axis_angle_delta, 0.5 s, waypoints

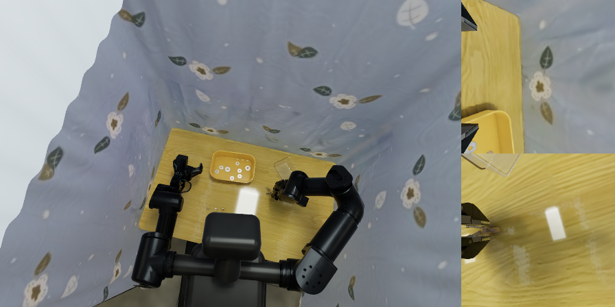R 347 -230 37, 6 14 -99, -91 40 0, 15. L 458 219 161, 80 -15 -58, -18 -98 1, 107. Camera 64 6 1420, 34 1 -94, 8 -100 2

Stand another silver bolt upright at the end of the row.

right position: -0.4 -1.1 -0.6; rotation: -0.42 0.15 0.90 2.3; gripper: 1.5
